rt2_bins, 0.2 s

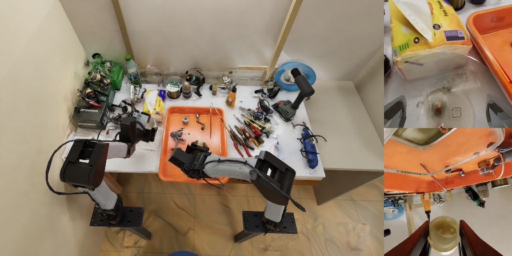R 287 -21 116, 86 -14 -49, 25 95 16, 30. L 404 232 61, 79 -25 -56, -30 -95 0, 81. Camera -155 0 960, 53 2 -85, 3 -100 0

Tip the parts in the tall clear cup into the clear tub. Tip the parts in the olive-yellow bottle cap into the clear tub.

0 128 127 128 132 128 126 189 128 128 128 128 128 128 55
